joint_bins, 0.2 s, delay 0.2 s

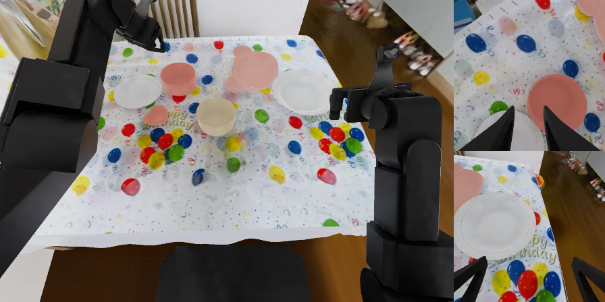R joints -8 11 -3 -117 -3 0 70, 560 -277 129, 82 -12 -57, -4 -99 14, 99. L joints 53 -16 -14 53 30 -29 -76, 765 221 125, 43 -27 -86, -52 -85 1, 33. Torso joints 100. Base. Camera 215 25 473, 50 0 -86, 0 -100 0

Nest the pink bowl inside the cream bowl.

128 128 128 128 128 128 128 253 127 128 127 126 127 128 129 87 128 128 128 128
